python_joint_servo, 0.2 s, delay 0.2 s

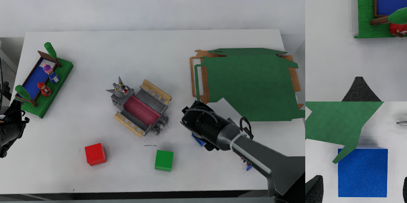R joints 42 98 -62 -18 62 101, 263 -141 74, 19 -21 -96, -78 -62 -2, 75. L joints 18 63 -45 -8 47 -50, 253 361 161, 46 10 -88, 85 -33 41, 0. Camera 4 -3 850, 42 1 -91, 0 -100 -1
right.servo_j([0.726, 1.713, -1.078, -0.310, 1.087, 1.757])
right.gripper.move(0.075)
left.servo_j([0.315, 1.095, -0.779, -0.133, 0.824, -0.871])
left.gripper.move(0.000)

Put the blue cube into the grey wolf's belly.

right.servo_j([0.704, 1.758, -1.058, -0.308, 1.040, 1.744])
right.gripper.move(0.076)
